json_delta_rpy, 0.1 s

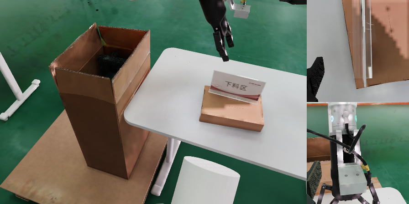R 388 -47 493, 21 97 -11, 98 -20 5, 97. L 385 25 242, -1 -48 -88, -100 3 0, 96. Camera -421 16 756, 65 26 -71, 37 -93 0

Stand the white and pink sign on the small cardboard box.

{"done": true}
